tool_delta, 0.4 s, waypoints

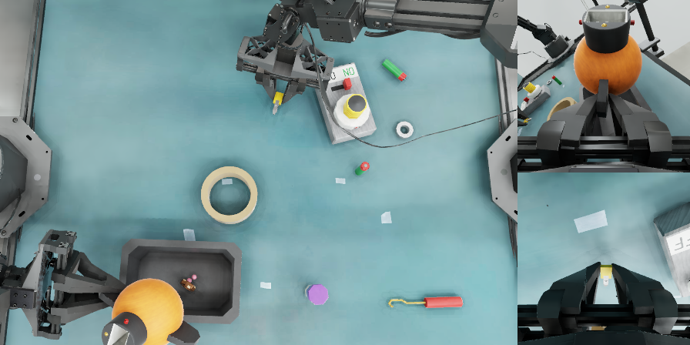R 51 751 301, -5 98 -22, 96 -1 -26, 13. L -194 664 -36, 97 17 -14, -21 52 -83, 10. Camera 781, 2 98 20, 100 -2 0

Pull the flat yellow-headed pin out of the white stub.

R500500500501500500487 L485487502500500474490
